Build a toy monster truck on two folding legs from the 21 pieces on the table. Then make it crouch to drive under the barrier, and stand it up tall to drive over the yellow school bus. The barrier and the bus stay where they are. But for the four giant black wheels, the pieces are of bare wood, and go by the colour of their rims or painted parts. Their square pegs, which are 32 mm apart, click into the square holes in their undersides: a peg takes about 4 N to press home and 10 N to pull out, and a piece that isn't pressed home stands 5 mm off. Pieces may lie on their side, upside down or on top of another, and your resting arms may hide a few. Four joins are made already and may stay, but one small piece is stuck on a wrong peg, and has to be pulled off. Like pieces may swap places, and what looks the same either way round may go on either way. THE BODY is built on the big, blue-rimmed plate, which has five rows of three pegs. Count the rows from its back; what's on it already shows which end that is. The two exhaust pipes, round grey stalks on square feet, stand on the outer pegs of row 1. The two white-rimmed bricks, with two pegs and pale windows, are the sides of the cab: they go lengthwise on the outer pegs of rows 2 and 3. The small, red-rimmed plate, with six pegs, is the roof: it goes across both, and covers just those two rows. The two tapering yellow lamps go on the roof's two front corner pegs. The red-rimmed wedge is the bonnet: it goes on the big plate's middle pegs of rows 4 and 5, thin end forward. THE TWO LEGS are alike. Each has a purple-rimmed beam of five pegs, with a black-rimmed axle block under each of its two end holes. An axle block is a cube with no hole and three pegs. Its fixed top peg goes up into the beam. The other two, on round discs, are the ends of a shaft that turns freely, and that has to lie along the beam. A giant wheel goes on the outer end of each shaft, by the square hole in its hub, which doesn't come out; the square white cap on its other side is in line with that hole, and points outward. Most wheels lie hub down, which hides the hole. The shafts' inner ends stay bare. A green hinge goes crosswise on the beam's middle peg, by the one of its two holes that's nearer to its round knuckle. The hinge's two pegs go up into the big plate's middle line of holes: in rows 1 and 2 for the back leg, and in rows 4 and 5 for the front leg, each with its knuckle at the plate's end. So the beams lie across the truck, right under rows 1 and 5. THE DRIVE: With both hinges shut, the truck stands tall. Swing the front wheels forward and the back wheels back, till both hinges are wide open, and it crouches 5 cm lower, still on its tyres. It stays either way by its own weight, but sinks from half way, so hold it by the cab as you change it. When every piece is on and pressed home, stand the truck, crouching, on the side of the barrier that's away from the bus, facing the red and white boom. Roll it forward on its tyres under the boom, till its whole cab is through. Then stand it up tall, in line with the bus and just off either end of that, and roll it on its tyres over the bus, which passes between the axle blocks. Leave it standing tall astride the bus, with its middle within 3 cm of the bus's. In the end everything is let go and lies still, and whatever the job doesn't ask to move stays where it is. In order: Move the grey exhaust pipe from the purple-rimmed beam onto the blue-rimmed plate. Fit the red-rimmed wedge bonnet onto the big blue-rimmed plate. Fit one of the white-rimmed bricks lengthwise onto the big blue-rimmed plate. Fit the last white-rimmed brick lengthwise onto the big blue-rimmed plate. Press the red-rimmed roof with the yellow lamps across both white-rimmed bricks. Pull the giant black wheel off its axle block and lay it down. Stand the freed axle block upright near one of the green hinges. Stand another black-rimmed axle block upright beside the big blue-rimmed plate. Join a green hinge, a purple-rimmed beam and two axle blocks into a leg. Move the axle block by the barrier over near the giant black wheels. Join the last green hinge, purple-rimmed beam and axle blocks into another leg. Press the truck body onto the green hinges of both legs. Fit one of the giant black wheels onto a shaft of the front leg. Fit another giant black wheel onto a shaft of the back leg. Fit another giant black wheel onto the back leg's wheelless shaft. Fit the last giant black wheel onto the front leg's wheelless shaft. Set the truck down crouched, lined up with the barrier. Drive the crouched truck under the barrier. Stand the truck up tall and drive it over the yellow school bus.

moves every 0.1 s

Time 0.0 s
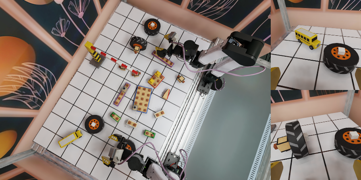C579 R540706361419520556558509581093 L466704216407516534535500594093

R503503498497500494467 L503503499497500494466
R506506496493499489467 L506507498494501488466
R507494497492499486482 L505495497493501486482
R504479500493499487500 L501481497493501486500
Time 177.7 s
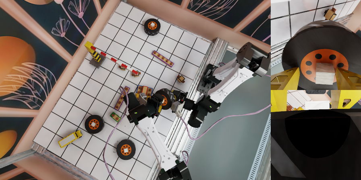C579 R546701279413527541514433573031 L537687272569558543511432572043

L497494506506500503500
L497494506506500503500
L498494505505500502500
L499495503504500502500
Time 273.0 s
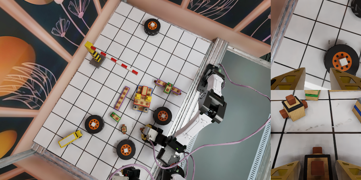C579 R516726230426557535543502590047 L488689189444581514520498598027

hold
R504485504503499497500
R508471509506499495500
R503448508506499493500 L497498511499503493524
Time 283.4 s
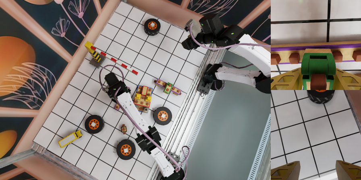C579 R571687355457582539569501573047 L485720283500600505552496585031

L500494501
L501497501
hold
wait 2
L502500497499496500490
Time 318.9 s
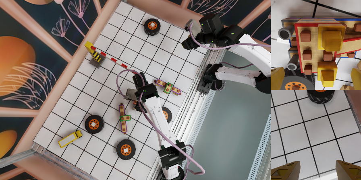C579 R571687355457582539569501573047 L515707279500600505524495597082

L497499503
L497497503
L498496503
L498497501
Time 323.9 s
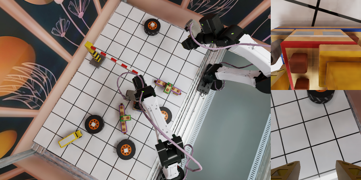C579 R571687355457582539569501573047 L514718279498600504524496597063

L506471483492500497490
L507448483493501497490
L507431489496502498490
L515423494503505500490
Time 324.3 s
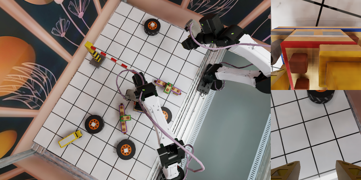C579 R571687355457582539569501573047 L514705278499600502524499597063

L524424493506508501490
L544441500510511502490
L562446513515515502490
L571458513513516501490
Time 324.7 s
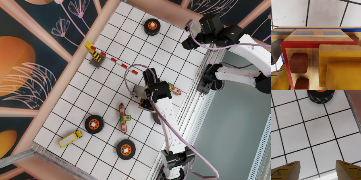C579 R571687355457582539569501573047 L524693279498600506532495595063

L570471506507515500490
L550490504499511499490
L533501503493507499490
L514508505495503499490
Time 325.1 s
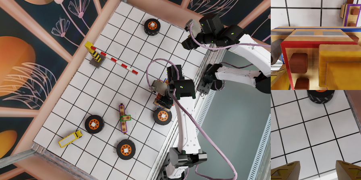C579 R571687355457582539569501573047 L546690281500600506548494588063

L504516507498501500490
L501512501
L501505503
L501498506504501500490
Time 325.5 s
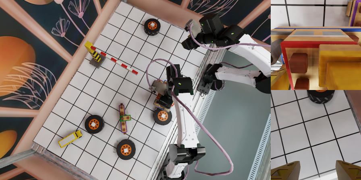C579 R571687355457582539569501573047 L546695281501600501548498588063

L501496507505501500490
L501496506504501500490
L501496505504501500490
L501496504503501501490
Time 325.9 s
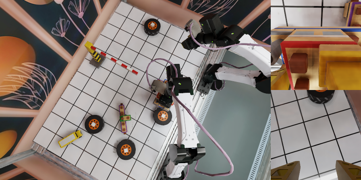C579 R571687355457582539569501573047 L546695282501600503548497588063

L500496502
L500496501
L499496500
L500496499
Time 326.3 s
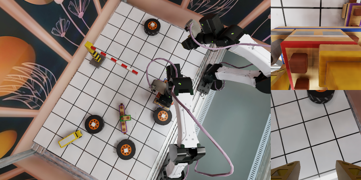C579 R571687355457582539569501573047 L546695282500600504548496588063

L499496499
L499496499
L499495499
L500495500
L500496499
L499496499
L499496500
L499498500
hold
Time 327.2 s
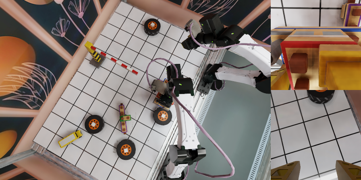C579 R571687355457582539569501573047 L546694282500600505548495588063

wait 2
L498503500501500499490
L496505500502499499490
L497505500
L499503502
L498501504
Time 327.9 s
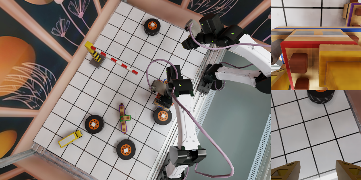C579 R571687355457582539569501573047 L546695282500600505548495588063

L498500503
L498501502
L499501502
L499500501
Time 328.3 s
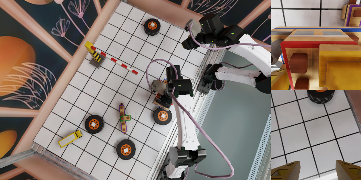C579 R571687355457582539569501573047 L545695282500600506547494588063

hold
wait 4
L502501500
L504501500
L504500500
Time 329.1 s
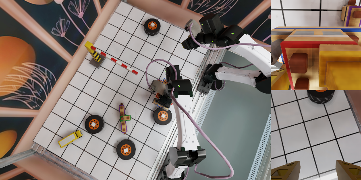C579 R571687355457582539569501573047 L545695282500600507547494588063

L504500500
L503500500
L503500500
L503500500
L503499500
L503499500
L502500500
hold
L501504500498500501490
L500508500
L500508500
L500508500
L500506501
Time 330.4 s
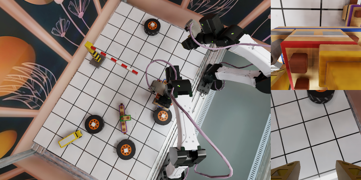C579 R571687355457582539569501573047 L545696282500600506547494588063

L500505502
L500505501
L500505501
L500505501
L501505501
L500505501
L499505501
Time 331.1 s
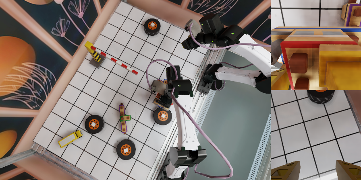C579 R571687355457582539569501573047 L546696282500600507548494588063

L499505500
L499504500
L499504500
L499504500
L499504500
L499504500
L499503500
L499502500
hold
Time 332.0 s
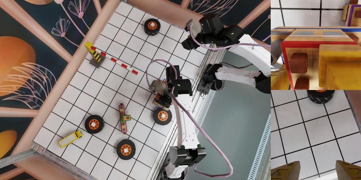C579 R571687355457582539569501573047 L545697282500600506547495588063

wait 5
L499508495496500500490
L497516490493500501490
L496527483487500501490
L495537475481500502490
L494544468476501503490
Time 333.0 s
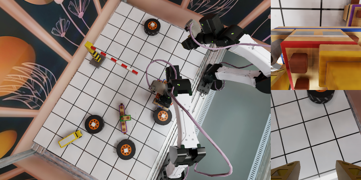C579 R571687355457582539569501573047 L545698282500600505547496588063

L494550461472501504490
L494546461473501504490
L494545461473501504490
L497523481487501502490
L500502499500500499490
L500504498
L500505497
L500505497
L501505497
L501505497
L500505497
L501505497
L501505497
L501505497
L500505497
L500490501502503500490
L499476505506506501490
L483461501514515503490
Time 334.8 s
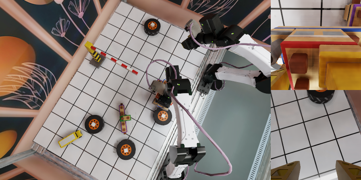C579 R571687355457582539569501573047 L545698282500600504550496587063

L468446497522524506490
L452435482523529508490
L443425471523532511490
L444427464518535513490
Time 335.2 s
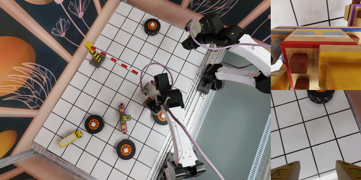C579 R571687355457582539569501573047 L531687273498599516568490573063

L448438459513538514490
L453454456506541514490
L455464452500542514490
L459480458494541510490
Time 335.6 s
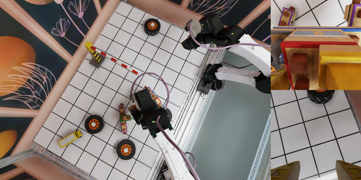C579 R571687355457582539569501573047 L514678258495598519588496547063

L462492465490541506490
L467508481489536501490
L468521496488530497490
L472529508492522497490
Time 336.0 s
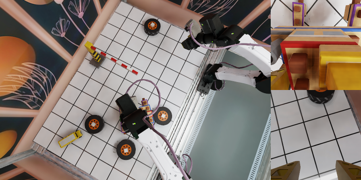C579 R571687355457582539569501573047 L504682249499600507597499522063

L476529513498515499490
L488518505501508500490
L496513500502504500490
L500507499
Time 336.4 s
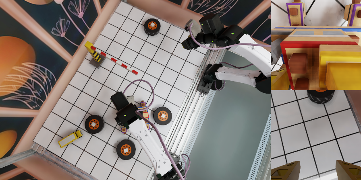C579 R571687355457582539569501573047 L500695250505600499599496512063

L499498500503501501490
L497491503504501502490
L498491502504501502490
L499491502504501501490
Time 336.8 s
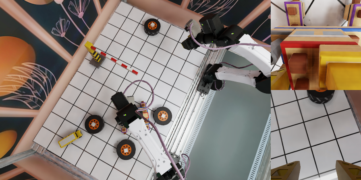C579 R571687355457582539569501573047 L500696250504600499599496512063

L499491501504501501490
L499491501503501501490
L500491501503500501490
L501491501503500501490
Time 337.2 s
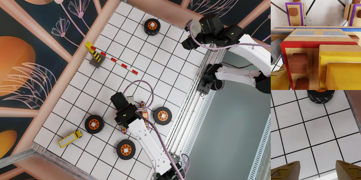C579 R571687355457582539569501573047 L499696250504600499599496511063

L501491501503500501490
L501492501
L501494501
L501497501
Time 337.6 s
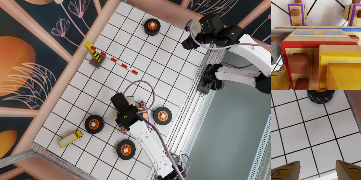C579 R571687355457582539569501573047 L500694250503600501599497511063

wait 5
L499507501498500498490
L499514501496500497490
L499514501496500497490
L499513501496500497490
L499513501496500497490
L499513501496500498490
L499513501496500498490
L499513501496500498490
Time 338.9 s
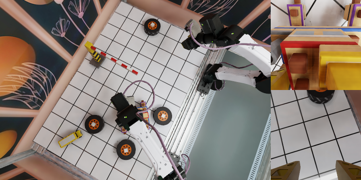C579 R571687355457582539569501573047 L500694250504600501599496511063

L499512501496500498490
L499509501
L500503500
hold
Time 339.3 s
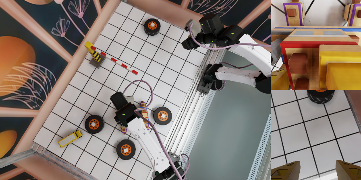C579 R571687355457582539569501573047 L499697250505600499599495512063

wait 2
L503506499500500499490
L505513498500500498490
L509522495498500495490
L513530492497500493490
L516534490495500490490
L519539489492500487490
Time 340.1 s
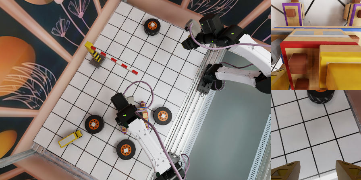C579 R571687355457582539569501573047 L500698250505600500599495511063

L519537489492500487490
L519536489492500487490
L510519494497500494490
L501502499501500500490
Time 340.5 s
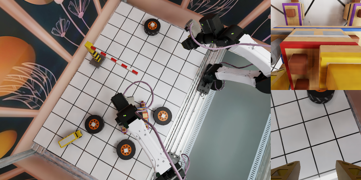C579 R571687355457582539569501573047 L500699250504600500599496511063

L502502499
L502503499
L502503499
L502503499
L502503499
L502503499
L502503499
L502503499
L502503499
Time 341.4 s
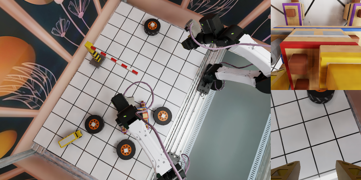C579 R571687355457582539569501573047 L500699249504600501599496511063

L502503500
L501503500
L501503500
L501503500
R495501495502490494493 L501503500
R491502490505479488493 L501503500
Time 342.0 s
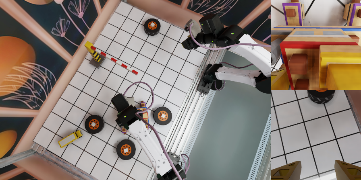C579 R571687354457582538566500575043 L500699249504600501599496511063

R480501482508467483500 L501503500
R473498477510460480500 L501503500
R469496473512455480500 L501503500
R470497471512454481500 L501503500
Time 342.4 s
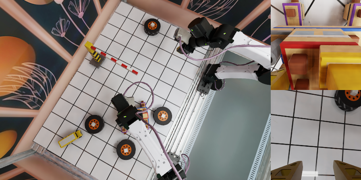C579 R561687347457586527530485594041 L500699249504600501599496511063

R472499468513453481500 L501503500
R473499465513453481500 L501503500
R475500462514452482500 L501503500
R477501461514453483500 L501503500
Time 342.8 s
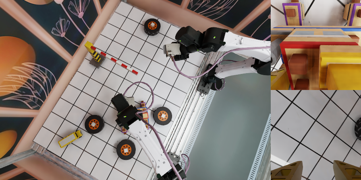C579 R550687334459590517479473594041 L500699249504600501599496511063

R480502459515453483500 L501503500
R481503457515452483500 L501503500
R484503455516452484500 L501503500
R487504454516452485500 L501502500
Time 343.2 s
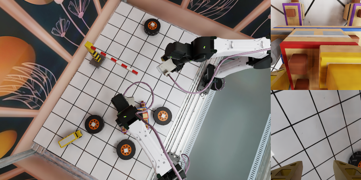C579 R542687319464593510434467567041 L500699249504600501599496511063

R491505452516452485500 L501503500
R492506451516452486500 L501503500
R496508449517452486500 L501503500
R498509448517451487500 L501503500
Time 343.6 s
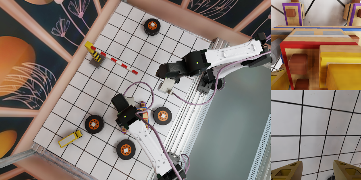C579 R537689301468595507408468522041 L500699249504600501599496511063

R502510447517451487500 L501503500
R505511448518451488500 L501503500
R509512447518451488500 L501503500
R512514447519451489500 L501503500
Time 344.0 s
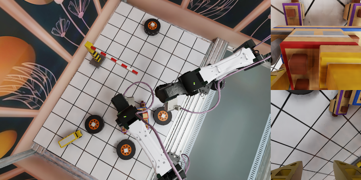C579 R536691282472596505408475471041 L500699249504600501599496511063

R515516447519452490500 L501503500
R517518447519452491500 L501503500
R518519450517455493500 L501503500
R517520453516459494500 L501503500
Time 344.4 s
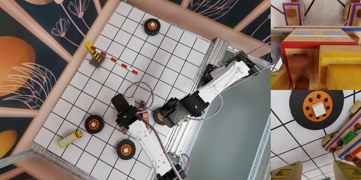C579 R541696262474597505431486429041 L500699249504600501599496511063

R515523461514465495500 L501503500
R512524465511470497500 L501503500
R509527482509481496500 L501503500
R506528495508490496500 L501503500
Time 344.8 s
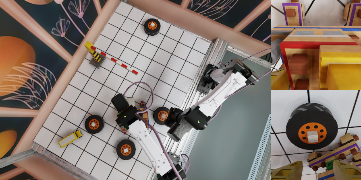C579 R544702251475597506453493412041 L500699249504600501599496511063

R504523504507495496500 L501503500
R505520507507497496500 L501503500
R506516508506498496500 L501503500
R506514508506498496500 L501503500
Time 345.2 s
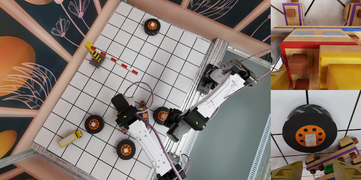C579 R544704250475597506454493411041 L500699249504600501599496511063

R506514508506498496500 L501503500
R506513508506498496500 L501503500
R506512508506499496500 L501503500
R505508506505499497500 L501503500
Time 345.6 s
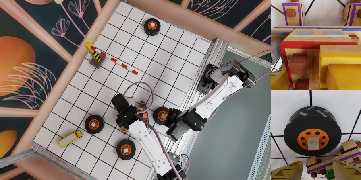C579 R544707251477597508455497411041 L500699249504600501599496511063

R504504505503500498500 L501503500
R504501504 L501503500
R504500503 L501503500
R503500503 L501503500
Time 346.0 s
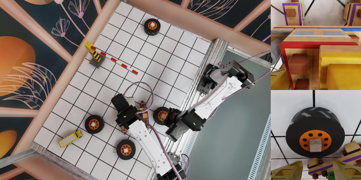C579 R545707252478597510455498411041 L500699249504600501599496511063

R502499502 L501503500
L501503500
L501503500
L501503500
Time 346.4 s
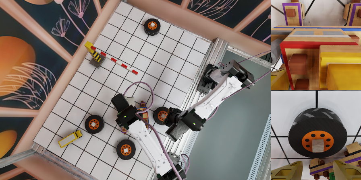C579 R545707252479597511455500411041 L500699249504600501599496511063

L501503500
L501503500
R495509498499501501500 L501503500
R491518497498502501500 L501503500
R489525498499503501500 L501503500
R487529498498503501500 L501503500
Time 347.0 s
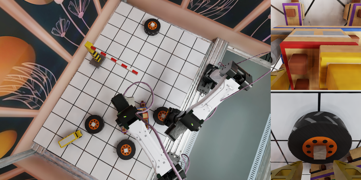C579 R546711253480597512455502411041 L500699249504600501599496511063

R488524499498502502500 L501503500
R489518501498502502500 L501503500
R490511498498502502500 L501503500
R491506497497501503500 L501503500
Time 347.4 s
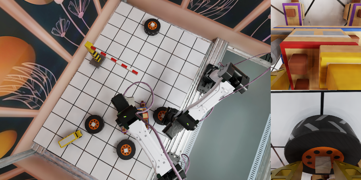C579 R545717254481597514454504411041 L500699249504600501599496511063

R492504497497501503500 L501503500
R492503497497501503500 L501503500
R492501497498501502500 L501503500
R492501497498501502500 L501503500
